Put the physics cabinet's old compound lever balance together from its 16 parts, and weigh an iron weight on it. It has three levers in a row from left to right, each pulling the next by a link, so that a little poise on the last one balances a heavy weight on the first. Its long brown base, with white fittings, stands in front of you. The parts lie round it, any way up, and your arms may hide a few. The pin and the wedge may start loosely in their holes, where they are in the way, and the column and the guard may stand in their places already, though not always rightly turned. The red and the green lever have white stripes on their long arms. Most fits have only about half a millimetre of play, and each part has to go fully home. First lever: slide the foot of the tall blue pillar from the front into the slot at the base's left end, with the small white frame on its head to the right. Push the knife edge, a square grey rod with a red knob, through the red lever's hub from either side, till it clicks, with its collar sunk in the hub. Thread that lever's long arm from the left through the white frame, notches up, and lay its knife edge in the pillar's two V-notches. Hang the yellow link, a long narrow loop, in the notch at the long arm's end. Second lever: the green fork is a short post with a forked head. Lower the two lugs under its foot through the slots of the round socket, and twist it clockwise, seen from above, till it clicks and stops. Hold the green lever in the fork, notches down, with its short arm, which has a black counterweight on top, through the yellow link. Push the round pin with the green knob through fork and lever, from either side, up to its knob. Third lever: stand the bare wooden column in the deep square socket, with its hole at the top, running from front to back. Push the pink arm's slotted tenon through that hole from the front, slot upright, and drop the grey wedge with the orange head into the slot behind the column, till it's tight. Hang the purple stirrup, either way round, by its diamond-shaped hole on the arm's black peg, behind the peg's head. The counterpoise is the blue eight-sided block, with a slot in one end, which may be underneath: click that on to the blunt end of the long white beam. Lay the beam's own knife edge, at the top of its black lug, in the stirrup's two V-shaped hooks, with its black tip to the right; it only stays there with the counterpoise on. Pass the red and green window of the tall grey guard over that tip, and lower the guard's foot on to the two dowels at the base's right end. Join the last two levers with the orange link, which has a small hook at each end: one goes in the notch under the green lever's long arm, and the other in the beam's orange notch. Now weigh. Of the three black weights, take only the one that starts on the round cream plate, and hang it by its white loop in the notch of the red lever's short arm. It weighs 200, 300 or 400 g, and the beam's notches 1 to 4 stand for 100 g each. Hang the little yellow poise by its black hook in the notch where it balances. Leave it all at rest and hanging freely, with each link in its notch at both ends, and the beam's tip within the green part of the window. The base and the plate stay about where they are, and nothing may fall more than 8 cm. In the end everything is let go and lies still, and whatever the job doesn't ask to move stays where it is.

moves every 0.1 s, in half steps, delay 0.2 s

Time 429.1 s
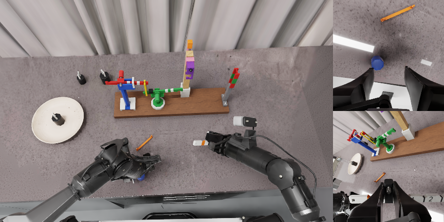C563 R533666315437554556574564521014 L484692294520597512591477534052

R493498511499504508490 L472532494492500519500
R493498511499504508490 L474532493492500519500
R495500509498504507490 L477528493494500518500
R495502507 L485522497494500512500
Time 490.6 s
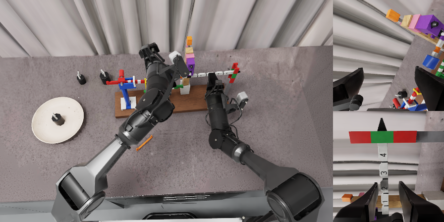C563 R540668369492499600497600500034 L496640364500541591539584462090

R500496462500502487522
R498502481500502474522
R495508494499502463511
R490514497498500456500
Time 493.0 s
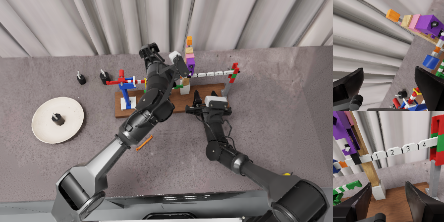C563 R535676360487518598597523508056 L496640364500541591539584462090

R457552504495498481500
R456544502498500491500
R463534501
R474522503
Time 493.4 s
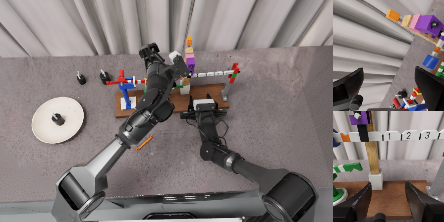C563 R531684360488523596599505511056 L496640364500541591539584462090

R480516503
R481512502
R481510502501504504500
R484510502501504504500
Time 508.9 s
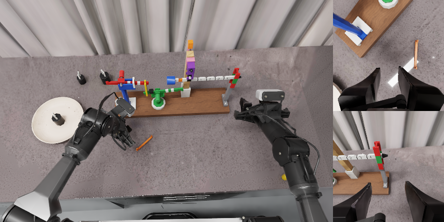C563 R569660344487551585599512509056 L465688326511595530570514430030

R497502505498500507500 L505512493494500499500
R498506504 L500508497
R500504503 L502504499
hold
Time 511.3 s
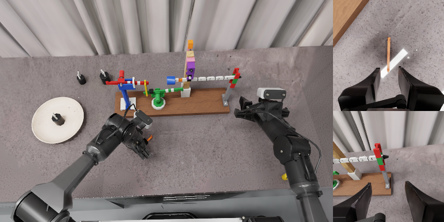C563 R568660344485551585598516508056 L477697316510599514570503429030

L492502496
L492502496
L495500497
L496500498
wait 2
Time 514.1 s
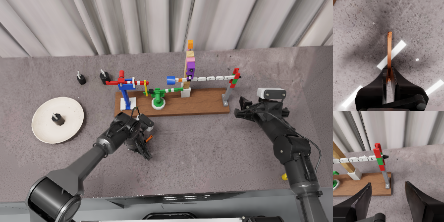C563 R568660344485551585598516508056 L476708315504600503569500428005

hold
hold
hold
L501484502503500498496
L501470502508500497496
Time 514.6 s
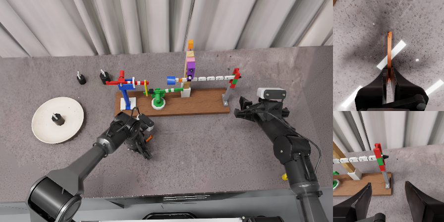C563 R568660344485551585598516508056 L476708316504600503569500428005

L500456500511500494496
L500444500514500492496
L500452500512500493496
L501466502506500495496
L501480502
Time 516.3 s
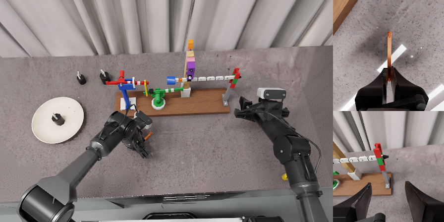C563 R568660344485551585598516508050 L476701316507599508570501428005

R433546479474482525500 L563448493513482474496
R445534482479484519500 L552460497511484478496
R440532479479482519500 L555456495510484477496
R433534474477480523500 L561450493510482474496
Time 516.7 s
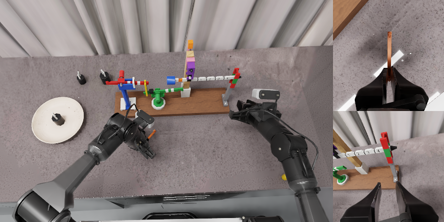C563 R562665342476557579596526511024 L482695314514598513574498433005

R437530476481482521500 L557454495510484474496
R430528469477480523500 L561446493510484471496
R423528464476478524500 L564442490508482468496
R431526465476478521500 L557448491508484471496
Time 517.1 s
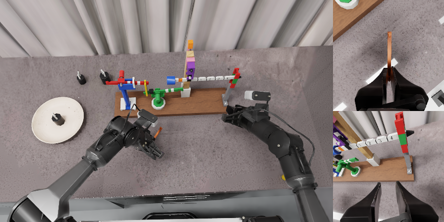C563 R554669340464560571592537515024 L489689313523596519579493440005

R425522460476476524500 L560442488508484468496
R417518453474472528500 L562436484507484467496
R428512458479476525500 L554444491506488469496
R421506452478474527500 L548448493506488472496
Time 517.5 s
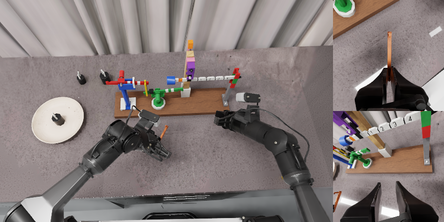C563 R544672336451562561585549518024 L496681310533592523583484447005

R414502446476470531500 L545452492504490473496
R429502452480474526500 L539462497505492478496
R424494446478472530500 L530472502505496483496
R420488441478470533500 L523482507506498488496
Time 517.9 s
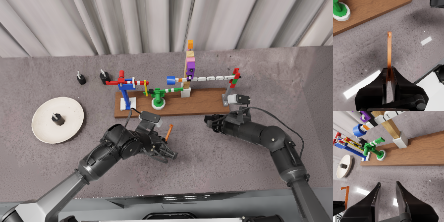C563 R534673332438560550576561522024 L501674307541588526584475452005

R430488443480472529500 L522486508507498489496
R434484445482472529500 L520486509505498491496
R438482444484472528500 L520488509505498491496
R441480445484474528500 L516490510505500493496
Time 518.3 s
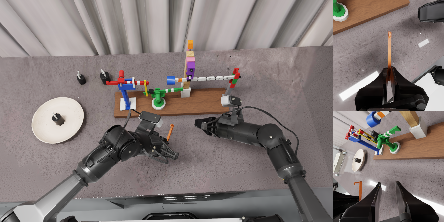C563 R526671328427555541566571523024 L502673307543587526584473453005

R445482447484474525500 L512494506503500495496
R455486449486476521500 L508498504
R460486453486478518500 L504502502
R463484453486478518500
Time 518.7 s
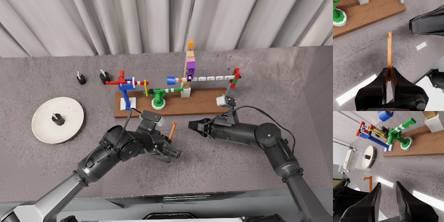C563 R520669325420549535558577525024 L504671308546584528583471453005

R461484451486478518500
R460482453488478520500
R460478453489478522500
R464480455489480519500
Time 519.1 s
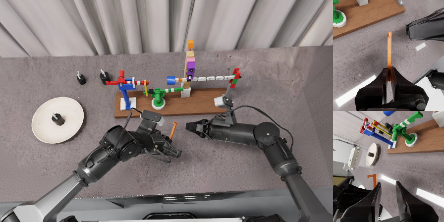C563 R518669323417547531555580524024 L504671308546584529583471452005

R470482455490480516500
R474486457490482513500
R476488460490482513500
R476486460490484513500
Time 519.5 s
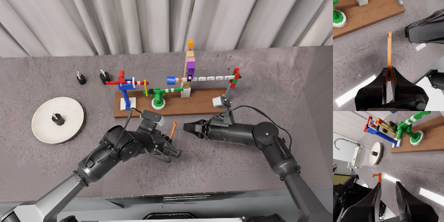C563 R516667322415545529552582525024 L504671308546584529583471452005

R476486460490484513500
R480488465493486511500
R486494473493488508500
R492498481497492505500
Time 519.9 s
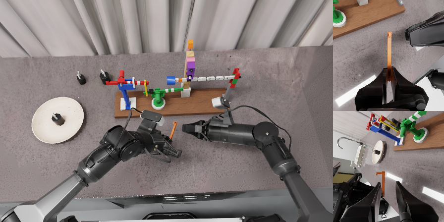C563 R514666321413542526548584524024 L504671308546584529583471452005

R496500488
R499502496
hold
hold
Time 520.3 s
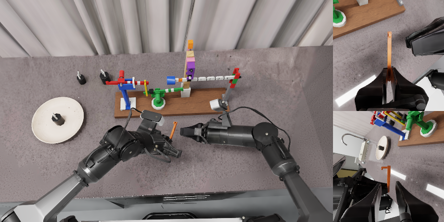C563 R513666318411540521545586525024 L504671308546584529583471452005

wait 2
R485506504
R473512508500502503500
R467516513498502504500
R478514515
R481514515
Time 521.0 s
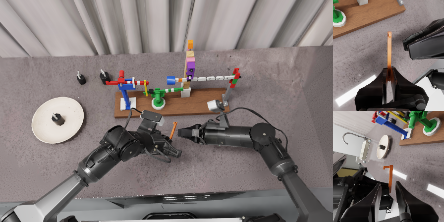C563 R510666317410539520543587525024 L504671308546584529583471453005

R484512515500504503500
R484512515
R484512512
R486510511
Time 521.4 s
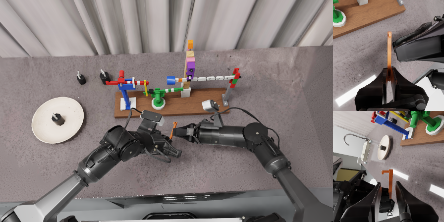C563 R507668318409537520542588524024 L504671308546584529583471453005

R485510510500504500500
R487510510
R492508509
R497506505
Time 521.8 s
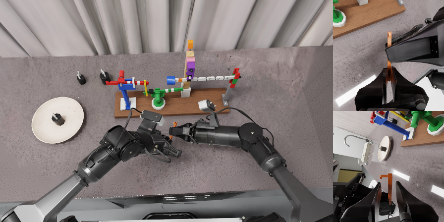C563 R504669319409536521541588523024 L504671308546584529583471453005

R501504504
hold
hold
R500502503502500499476
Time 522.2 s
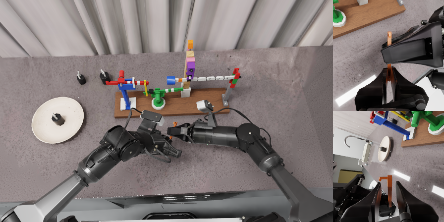C563 R503670320409536521541589523024 L504671308546584529583471453005

R500502503502500499476
R501502502502500499489
hold
hold
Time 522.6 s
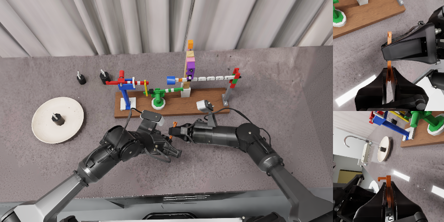C563 R503670320409536522541588523006 L504671308546584529583471453005

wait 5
L500500500500500500514
L500500500500500500514
L500500500500500500510
hold
hold
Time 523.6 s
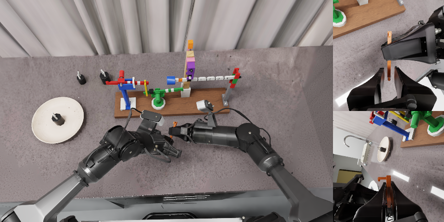C563 R503670320410537522541588524005 L504671308546584529583471453017

hold
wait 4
L489482493
L479462486
L469446481
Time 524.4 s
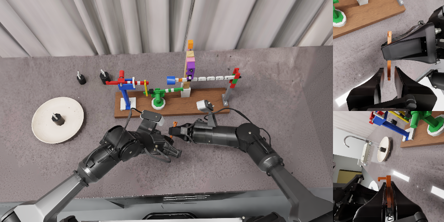C563 R503670320410537522541588523005 L504671308546584529583471453018

L463432479
L472448484
L481470489
L491486495
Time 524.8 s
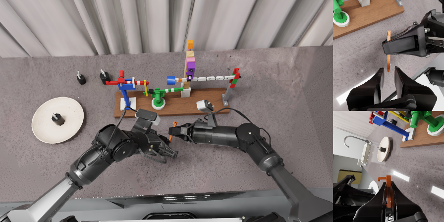C563 R503670320410537522541588523005 L501665306546584528583471453018

L493490498
L493490498
L493490498
L496490498
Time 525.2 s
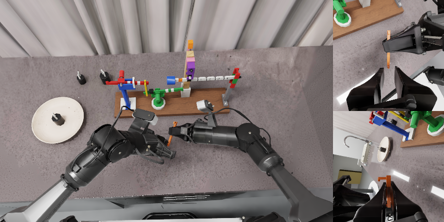C563 R503670320410537522541588523005 L500663305546584528583471453018

L497492500
hold
hold
hold
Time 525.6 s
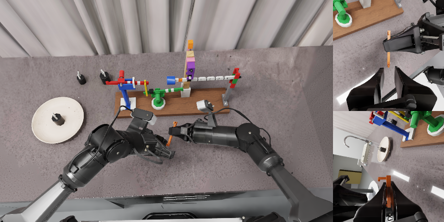C563 R503670320410537522541588523005 L499662305546584528583471453018

hold
R496494501492502503496 L493498508504494502506
R495490504485506507496 L487496516508486501506
R491482507475510510496 L476490527516474500500
R487474510466512512496 L470484536523468500500
R486472511460514514496 L467478542529464498500
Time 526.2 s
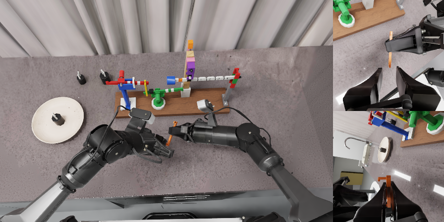C563 R503670320409536522540590518005 L498661306545584532585471456023

R486472511457514514496 L465474546533464497500
R485472510458514515496 L468466546535464493500
R485472510458514515496 L469458548538466490500
R485470510457516516496 L474448544540470486500
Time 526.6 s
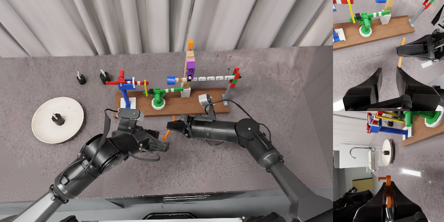C563 R501666322409534523534594495005 L493657311538577550592474470023

R485470510456516515496 L475442540542474485500
R485470510456516515496 L482436535544478481500
R486470511458516515496 L485430532545482480500
R487470513458516515496 L490424526545486477500
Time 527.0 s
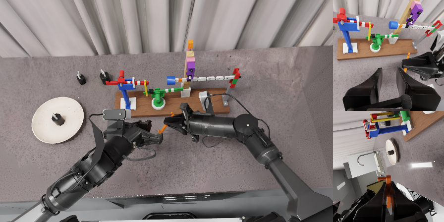C563 R499661323408532523524592469005 L488649316534563569594470482023

R489468512458516515496 L495422519545490477500
R489466512458516515496 L500420510545496477500
R487466510458516515496 L504418505545500477500
R487466510458516515496 L507428499541502481500
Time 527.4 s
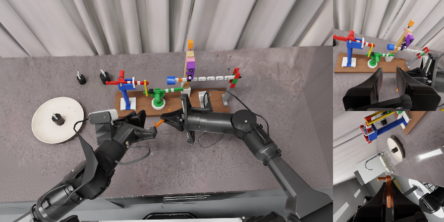C563 R496657324408530523513583445005 L485638318535543583589458484023

R487468510458516515496 L512438496534504485500
R489466512458516515496 L513462500525504496500
R489466512460516517496 L511482504518504504500
R489464512460516517496 L511494507515502509500
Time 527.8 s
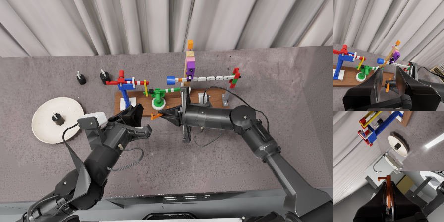C563 R495653325407528524501567426005 L485627317539523589582447478023

R489464512460518517496 L511498507512502511500
R489464512458518518496 L508498507512500511500
R489462512458518518496 L508498507513500513500
R490462513458518518496 L508498507512500511500
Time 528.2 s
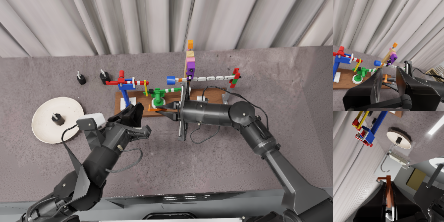C563 R492648326407527525490547412005 L485626317540520589580446476023

R491462515461518515496 L508500507506500508500
R494470512473514511496 L507502505
R494474512479512512496 L502504503
R496474511480512511496
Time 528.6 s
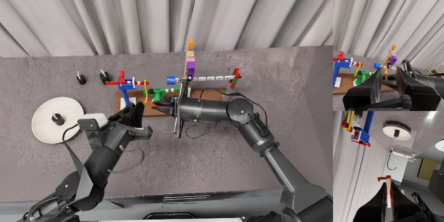C563 R490644326407525525481524405005 L486625318540518590582450473023

R496472511479512512496
R497472510485512510496
R496474511485512510496
R496472511483512511496
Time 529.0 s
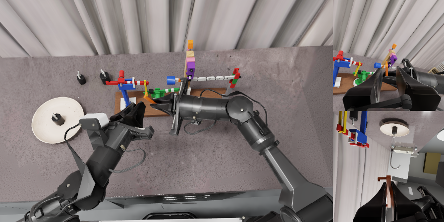C563 R489641326407525526476510403005 L486625318540518590583451473023

R497476512489510509496
R500480513495510507496
R502484512501508504496
R502486512502508503496
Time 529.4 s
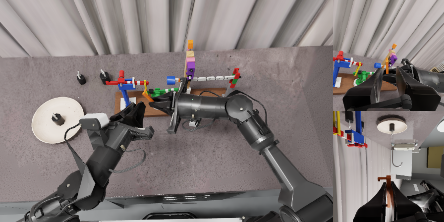C563 R488639326406524525474500404005 L486625318540518590583451473023

R502484512504506502496
R502484512504506502496
R503486510504506502496
R502490509502506503496
